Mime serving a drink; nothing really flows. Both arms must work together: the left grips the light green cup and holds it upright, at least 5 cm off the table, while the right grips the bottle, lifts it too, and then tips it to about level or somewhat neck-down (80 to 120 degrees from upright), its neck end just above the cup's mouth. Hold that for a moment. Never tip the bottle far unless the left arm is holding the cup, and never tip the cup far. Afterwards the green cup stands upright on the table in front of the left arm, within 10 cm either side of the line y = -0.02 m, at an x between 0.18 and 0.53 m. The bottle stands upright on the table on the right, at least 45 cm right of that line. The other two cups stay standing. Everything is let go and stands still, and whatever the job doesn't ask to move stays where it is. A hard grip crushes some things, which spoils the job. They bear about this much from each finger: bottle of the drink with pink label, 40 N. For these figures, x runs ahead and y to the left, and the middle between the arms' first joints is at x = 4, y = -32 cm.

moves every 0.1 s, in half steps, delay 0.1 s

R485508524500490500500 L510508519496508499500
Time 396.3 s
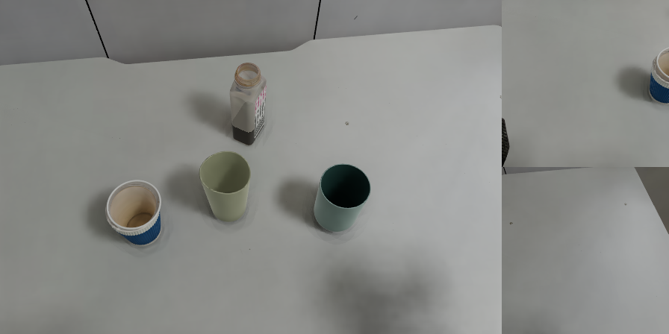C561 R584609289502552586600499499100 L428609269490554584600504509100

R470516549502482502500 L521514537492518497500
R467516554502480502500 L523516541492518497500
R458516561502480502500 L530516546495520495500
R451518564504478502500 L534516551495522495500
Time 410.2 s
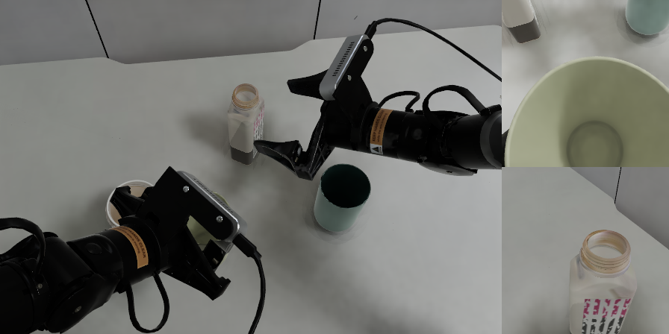C561 R508634343417536542543495590099 L487636303545573551574501433068

R509512509494498503500
R507510509494498501500
R507510509494498501500
R507510509494498501500
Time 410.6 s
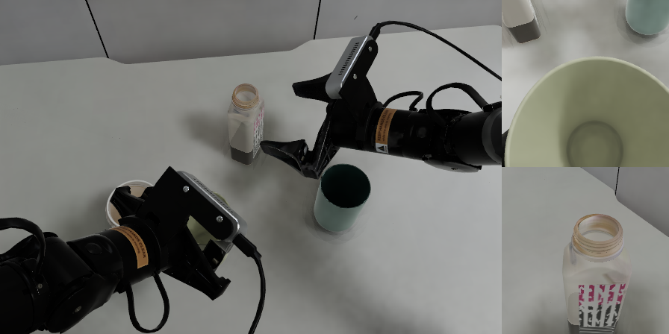C561 R510637344417538540543499590099 L487636303545573551574501433068

R505506509
R501502506
R499500504
R498498504
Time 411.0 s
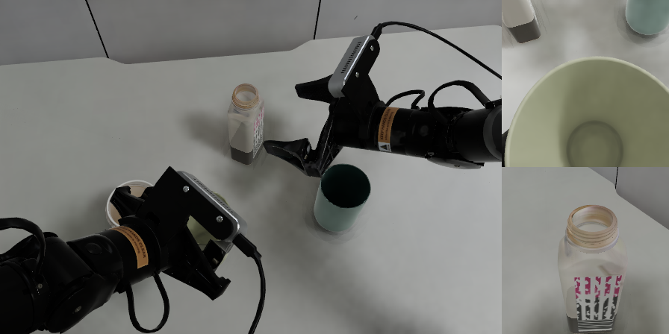C561 R511638345417539539543501590099 L487636303545573551574501433068

R498498504
R498500504
R499500504
hold
hold
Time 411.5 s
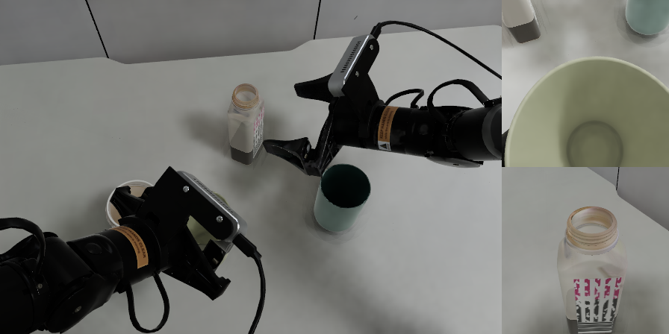C561 R511638345416539539542501591099 L487636303545573551574501433068

hold
hold
R476516511500500500495
R457528521498502498495
R459526521
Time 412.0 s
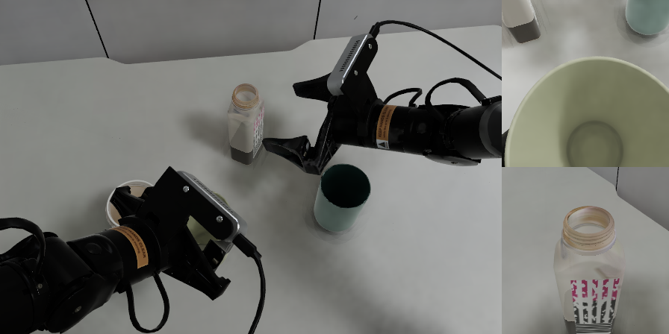C561 R509639346416538538542502591096 L487636303545573551574501433068

R461528521499506496500
R467530522499506494500
R467530520499506492500
R474526517499506492500
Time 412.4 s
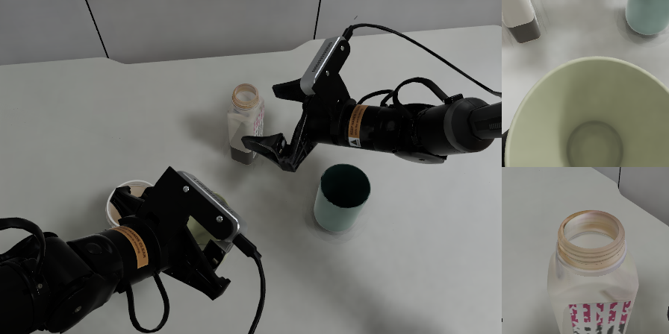C561 R502643349417540539543502590095 L487636303545573551574501433068

R480520514501504494500
R484516512
R487514510
R487514508
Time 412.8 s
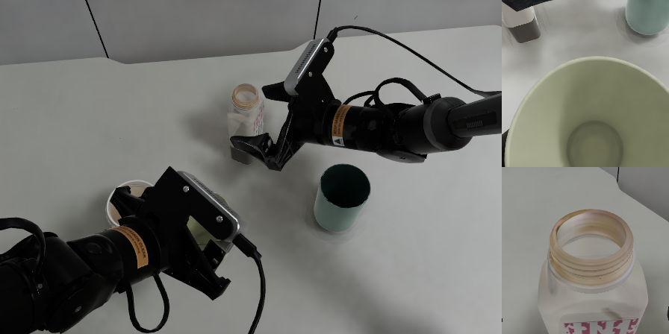C561 R499646351418541540544502590095 L487636303545573551574501433068

R487514508
R487514508
R489514507
R493510505
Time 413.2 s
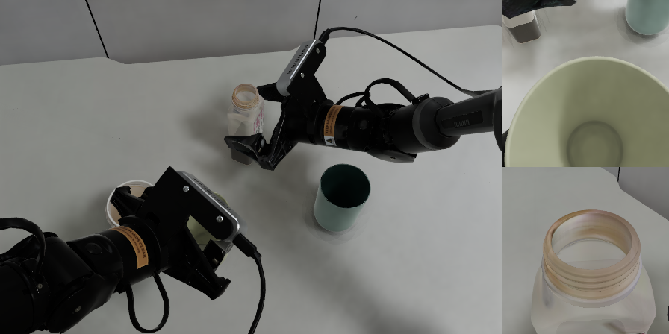C561 R497648353418541540544502590095 L487636303545573551574501433068

R498506504
R500504502
hold
hold
R500504502
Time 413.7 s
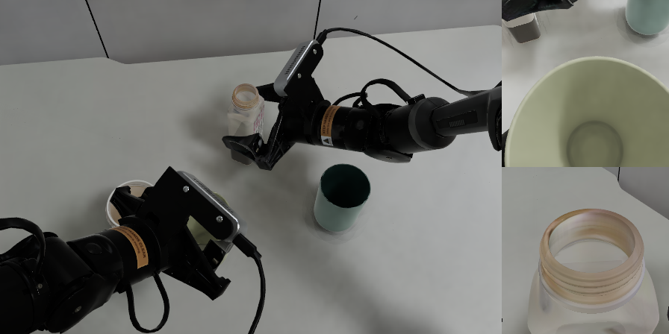C561 R496649353418541540544502590095 L487636303545573551574501433068

hold
hold
hold
hold
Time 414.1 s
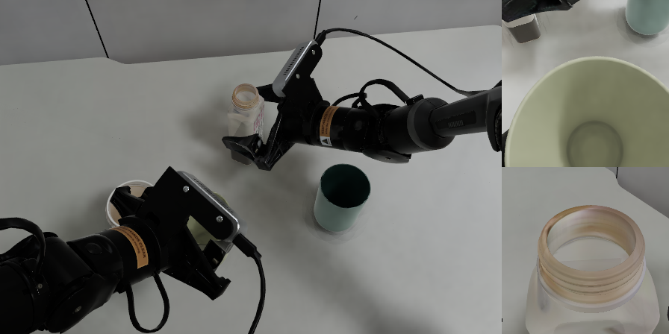C561 R496649353419542540545501589095 L487636303545573551574501433068

hold
R500500500500500500495
R500500500500500500495
R500500500500500500490
R500500500500500500490
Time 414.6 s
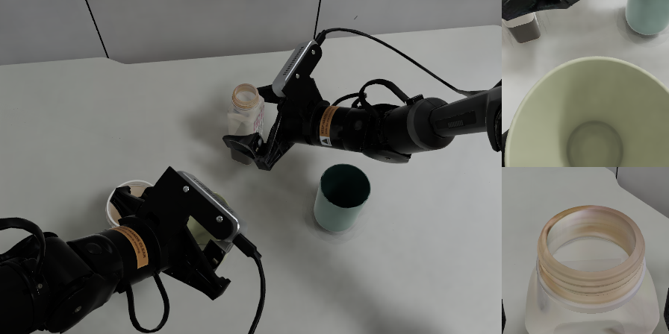C561 R496649353419542540545501589089 L487636303545573551574501433068

R500500500500500500490
R500500500500500500490
R500500500500500500490
R500500500500500500490
